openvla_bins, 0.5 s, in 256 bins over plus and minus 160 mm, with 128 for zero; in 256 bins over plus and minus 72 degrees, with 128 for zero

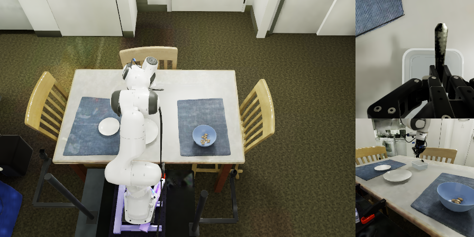R -251 -191 1862, -31 41 86, 37 -78 50, 11. Camera 1563, 1 -54 -84

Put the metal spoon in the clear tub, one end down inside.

127 148 158 128 128 128 1
